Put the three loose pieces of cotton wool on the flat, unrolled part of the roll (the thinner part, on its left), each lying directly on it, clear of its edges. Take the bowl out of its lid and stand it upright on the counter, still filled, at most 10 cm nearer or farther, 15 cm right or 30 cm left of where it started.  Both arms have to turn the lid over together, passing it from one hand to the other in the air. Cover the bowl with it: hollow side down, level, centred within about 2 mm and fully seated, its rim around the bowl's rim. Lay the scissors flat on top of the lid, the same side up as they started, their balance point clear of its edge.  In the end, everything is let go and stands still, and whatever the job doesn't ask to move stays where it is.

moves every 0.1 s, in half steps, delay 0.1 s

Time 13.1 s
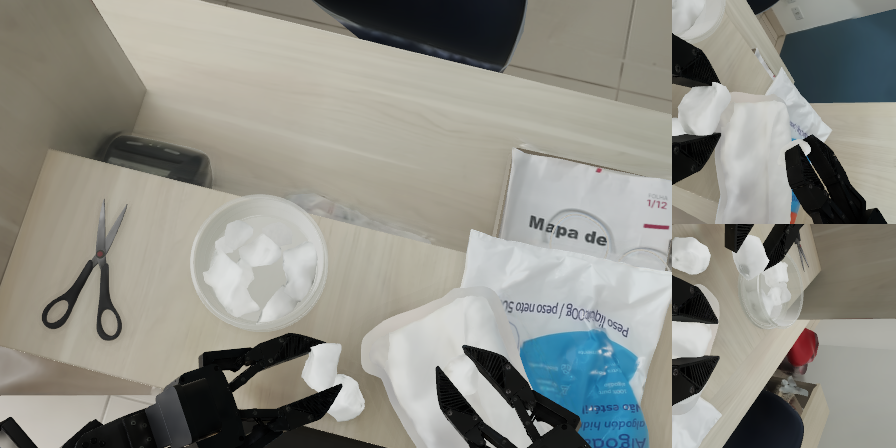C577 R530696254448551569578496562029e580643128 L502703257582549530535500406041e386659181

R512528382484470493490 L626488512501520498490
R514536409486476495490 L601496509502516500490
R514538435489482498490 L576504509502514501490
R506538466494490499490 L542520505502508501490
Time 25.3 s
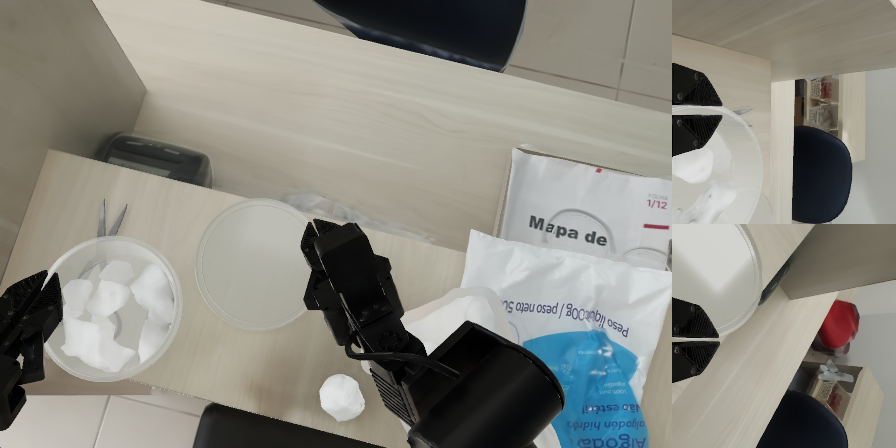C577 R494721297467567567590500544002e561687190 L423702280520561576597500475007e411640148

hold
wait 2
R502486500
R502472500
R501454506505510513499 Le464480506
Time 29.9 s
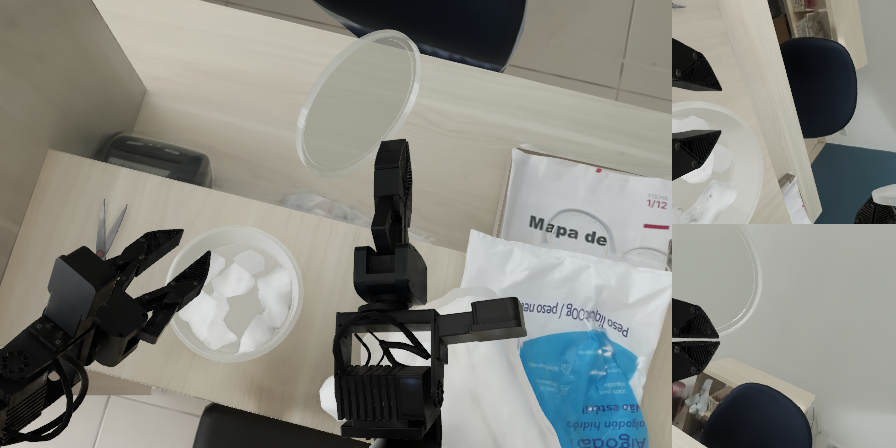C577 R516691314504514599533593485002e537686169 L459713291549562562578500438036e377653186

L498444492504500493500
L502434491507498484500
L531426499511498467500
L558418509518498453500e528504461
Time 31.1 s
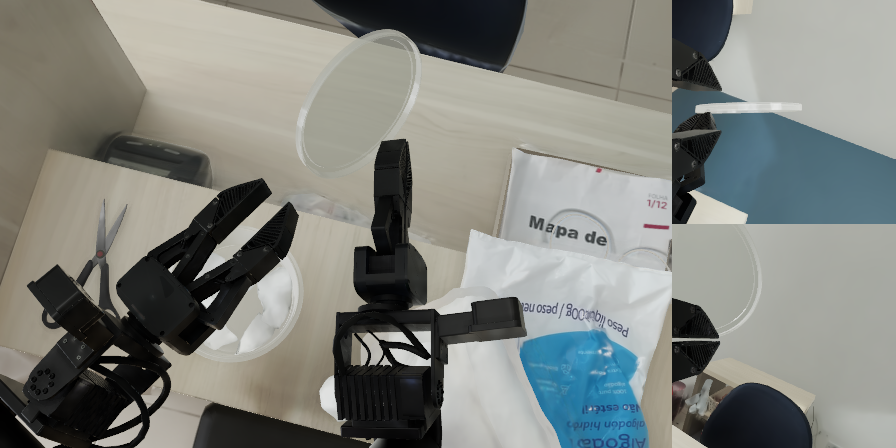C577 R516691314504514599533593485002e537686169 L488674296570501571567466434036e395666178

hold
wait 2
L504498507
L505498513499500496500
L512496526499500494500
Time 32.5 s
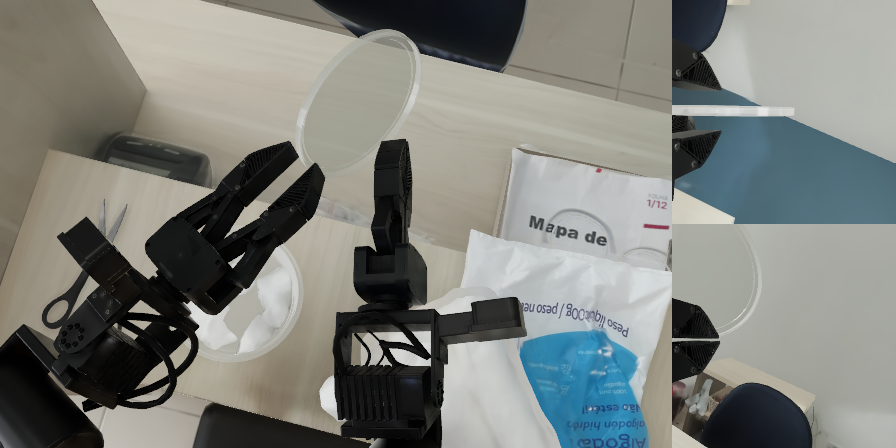C577 R516691314504514599533593485001e537686169 L493674305571499571565463434036e400675188

hold
L502502500500500500464
L502502500500500500464
L500500500500500500475
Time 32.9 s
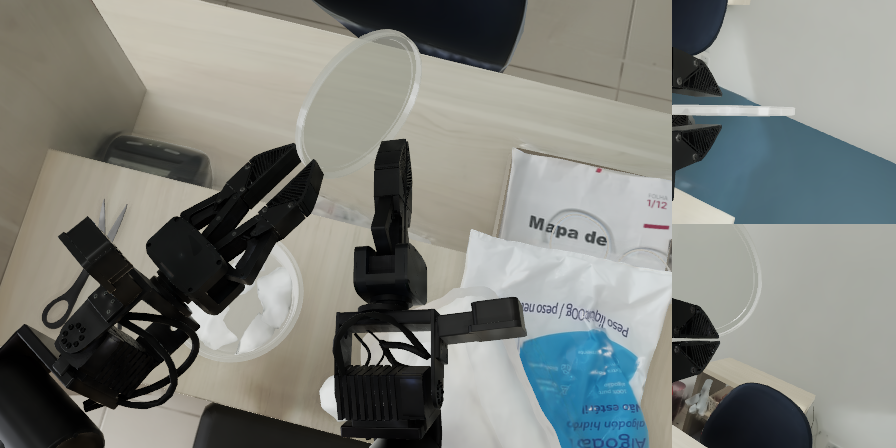C577 R516691314504514599533593485001e537686169 L494674305571500571565462434018e400675188

L500498500500500500492
L500498500500500500492
L500498500500500500492
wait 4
R500500500500500500523
R500500500500500500523
R500500500500500500518
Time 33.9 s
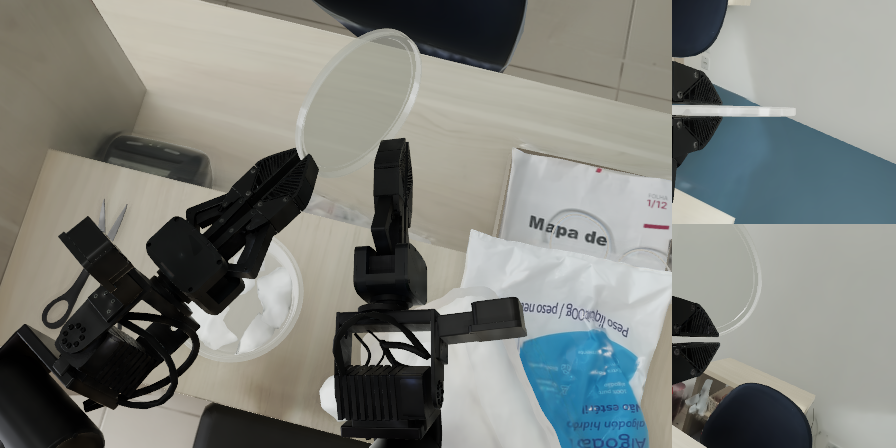C577 R516691314505514599533593485010e537686169 L494674305571500571566462434010e400675188

R500500500500500500507
hold
hold
hold
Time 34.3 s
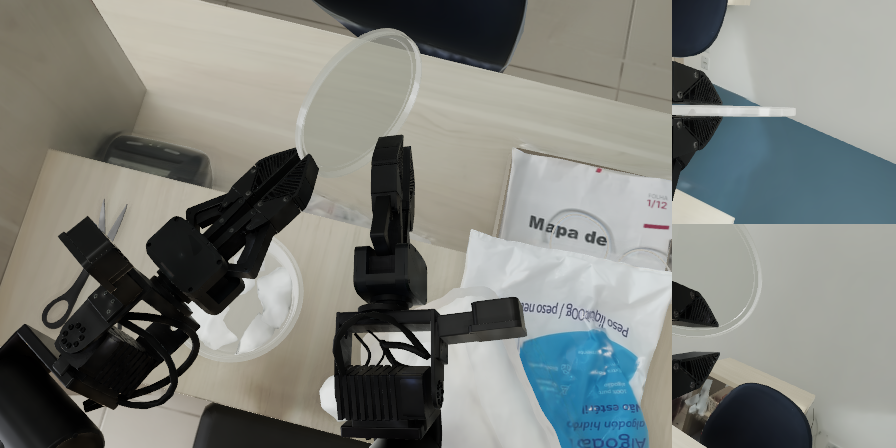C577 R516691314505514599533593485023e538686168 L494674305571500571565462434010e400675188

hold
R504498493
R509494486
R516492472e553500488 L495504495506500507492
R524488462e572498481 L489506490509500514492
R517484465500494490500 L483514479517500529492
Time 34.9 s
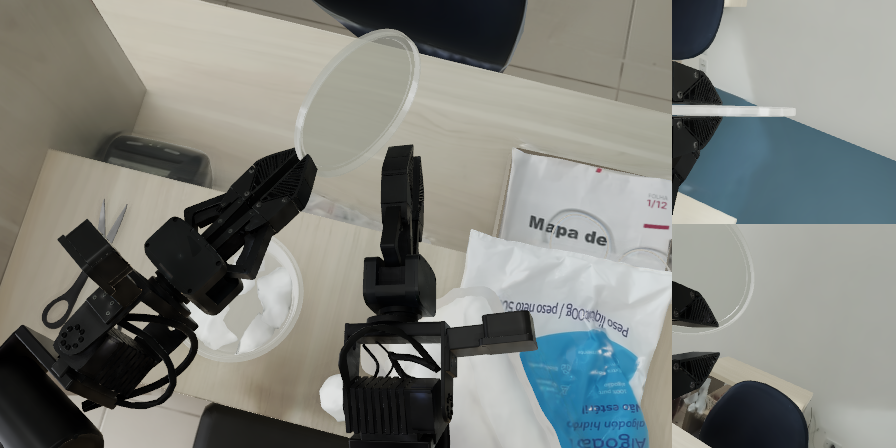C577 R520689309505514599533593485023e544686166 L493674304571500571567468433010e397673187

R514488470498494482500 L475516471526498541492
R516496470496494472500 L471520466529498547492
R515498468492492467500e574488493 L471524464529500547492
R517500465491490463500e581484493 L471524462532500548492
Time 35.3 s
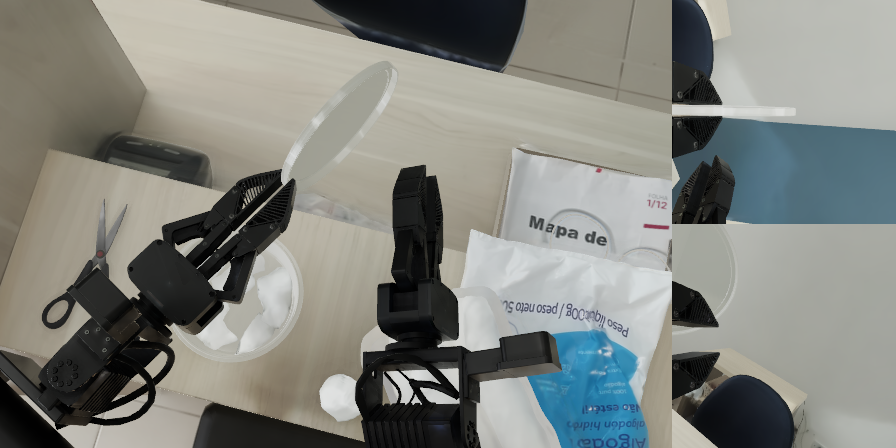C577 R522688304503517599547587484023e554684163 L488676300569506572572501431009e391667185

R513496466495488460500 L470526460532500548492
R514502464495490460500 L470526458531500546492
R516506461493492461500 L468526458531500546492
R519506457493492461500 L465528457531500546492
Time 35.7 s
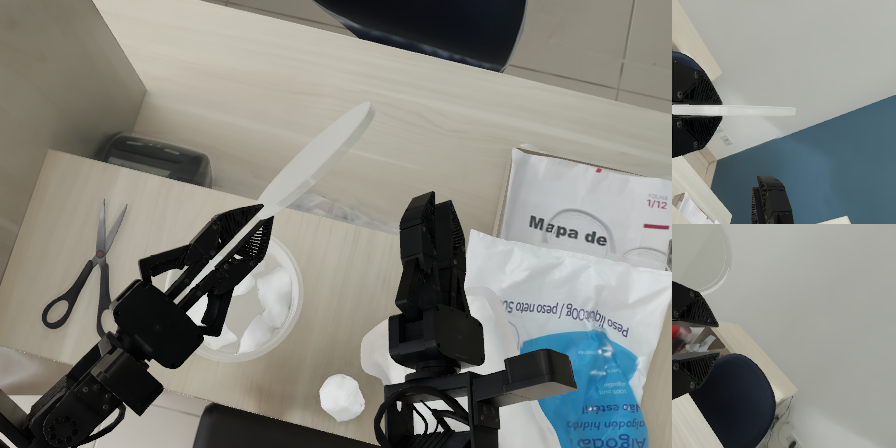C577 R525688296502521598571569484023e569680161 L482680293565510575565543438009e382657182

R518506455493492461500 L465530455533500546492
R519510450492492459500 L464534451533500546492
R520510446492492459500 L463538449532500548492
R521512440493492461500 L463540445530498548492
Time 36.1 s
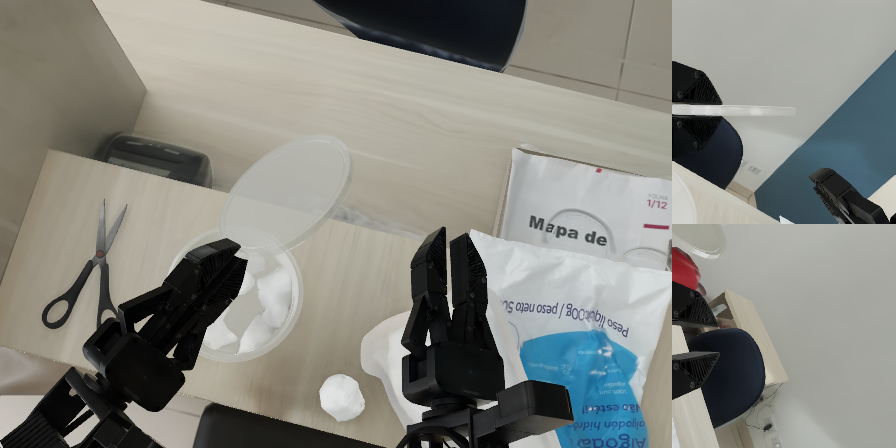C577 R530689287504525597589544485023e581673157 L475685284561511578544577455010e378646178

R520514436493490461500 L461542446529496547492
R518516438491490463500 L464546443527494547492
R517516441490492465500e538450477 L466548442525492547492
R513512450491494471500e526460481 L475546453520492541492
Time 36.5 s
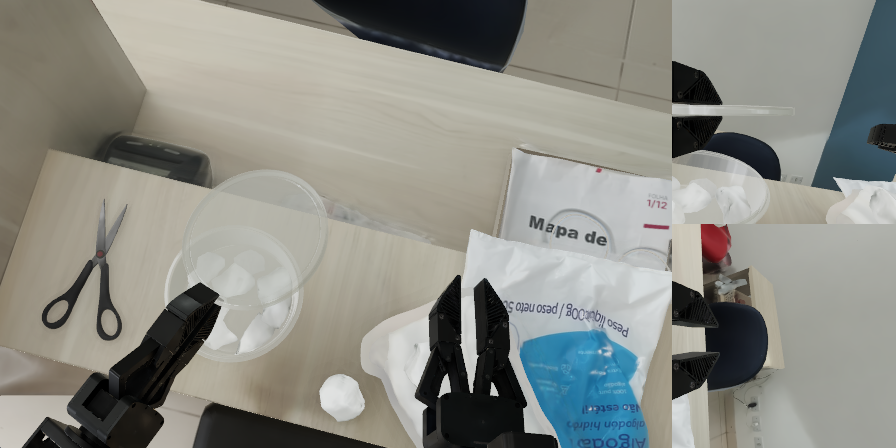C577 R535692274506529596599513490023e592661153 L467693272554512583509598480010e380639170

R513510460495496477500 L481546461516492533492
R509506475496496484500 L489538480510494518492
R502506483496498493500 L494534493502496508492
R500500492 L499516502
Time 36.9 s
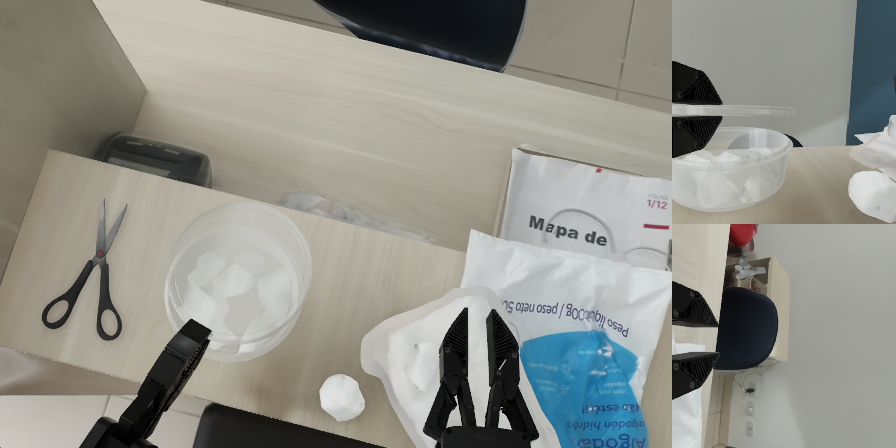C577 R537693269507531595600501492023e596656152 L465701267549514586494599487010e385638164

R499500494 L499504502
hold
hold
hold
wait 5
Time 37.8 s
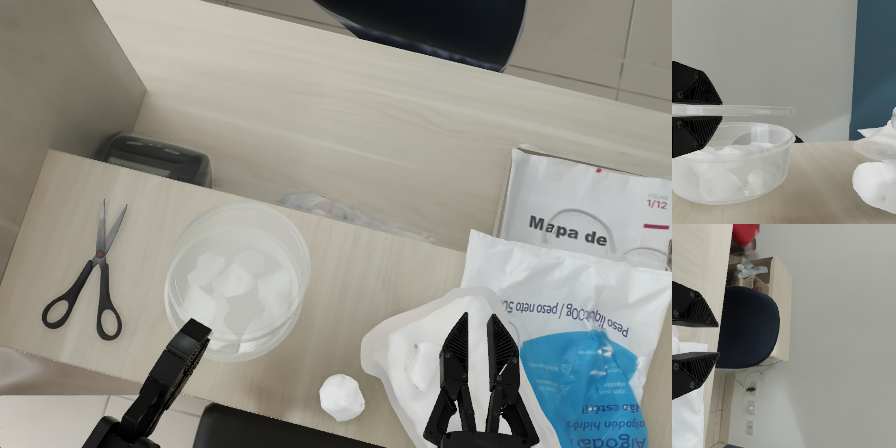C577 R536693268507531595600500492023e596656151 L464702267549514586493599488010e386639164

L499502496
L498506492
L495514487
L494520481
L496522482
L497522486
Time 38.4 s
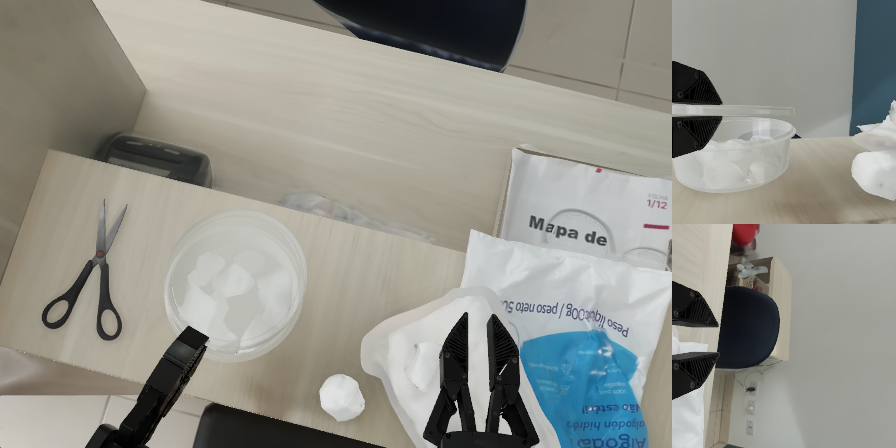C577 R536693268507531595600500492023e596656151 L463704265548514586493599488010e386639163

L499514494
L501510498
L501506498
L501504498
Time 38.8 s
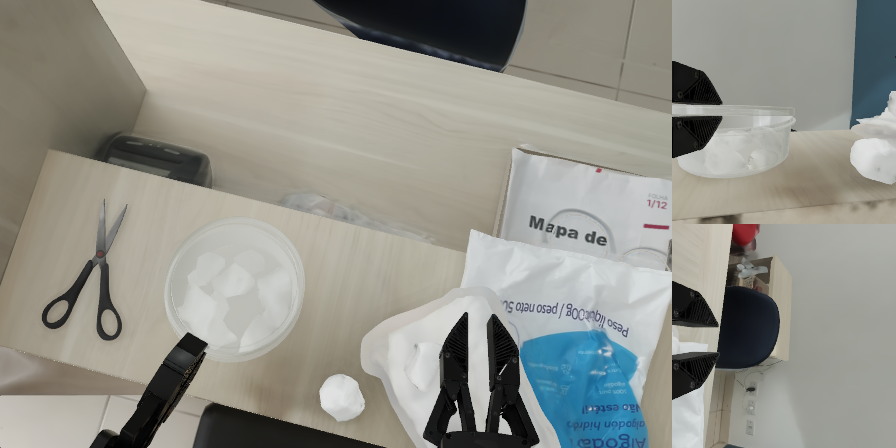C577 R536693268507531595600500492023e596656151 L463707264548514586493599488010e387640163

L501504496500500498492
L499504494
L498504492501502498492
L495504489
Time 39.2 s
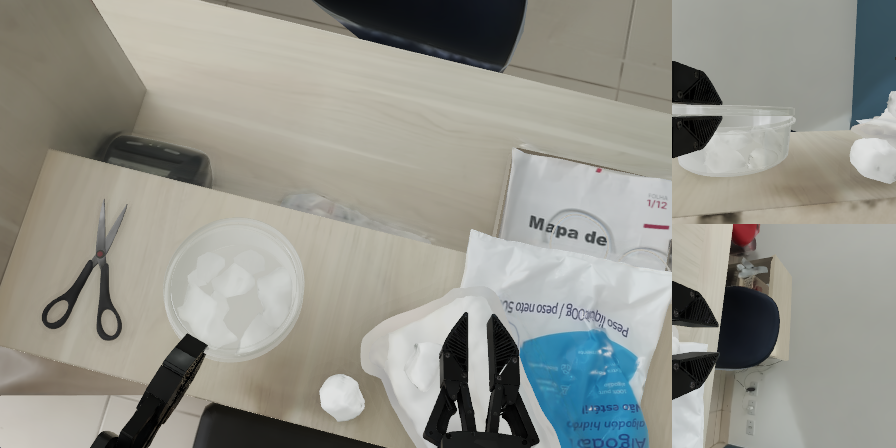C577 R536693268507531595600500492023e596656151 L463707264548513587494599489010e387640163

L495506489502500500492
L495504489
L498504490
L498504492
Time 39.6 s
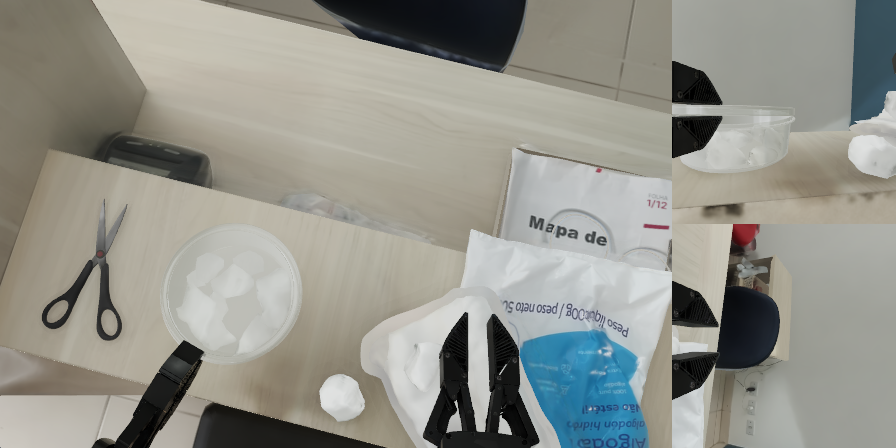C577 R536693268507531595600500492023e596656151 L462707262549511587494599490010e387640163

L499504496
L499502496
L499502496
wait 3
L500502498500500500514
L500502500500500500505
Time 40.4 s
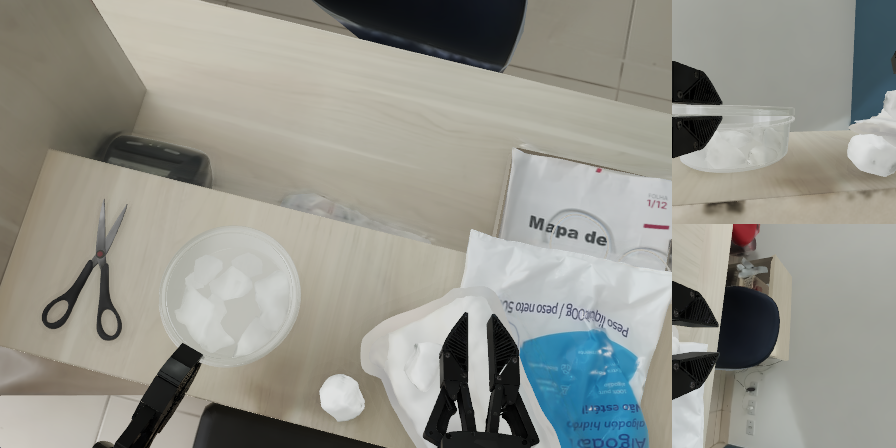C577 R536693268507531595600500492023e596656151 L461708261549511587494599490010e387639163

hold
hold
hold
hold
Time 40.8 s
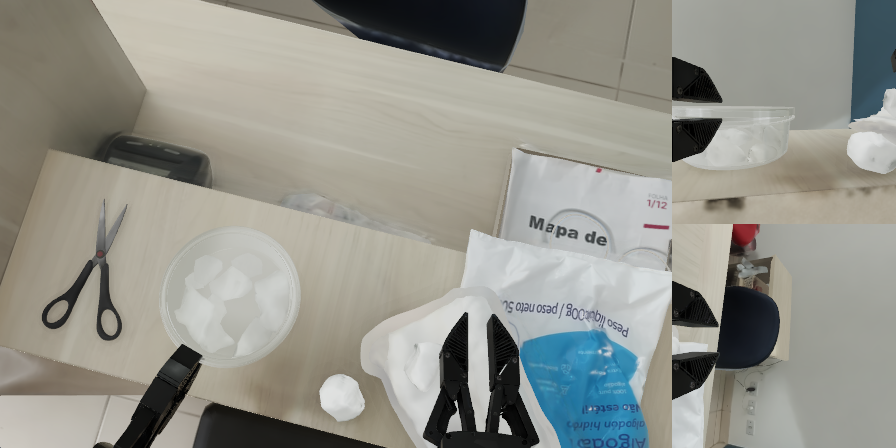C577 R536693268507531595600500492023e596656151 L461708261549511587494599490014e387639163

L499498496
L496498491
L492496481
L488496476
L490498482
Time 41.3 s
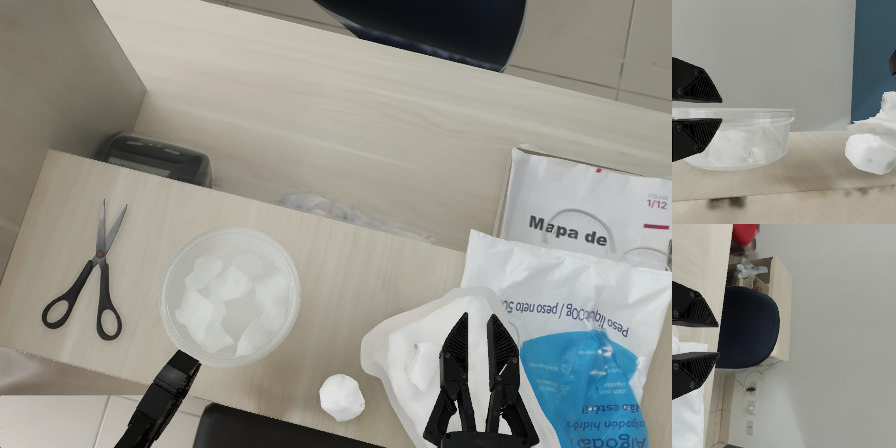C577 R536693268507531595600500492023e596656151 L460707259549511587495599491014e386638162

L493500487
L495500495
hold
hold
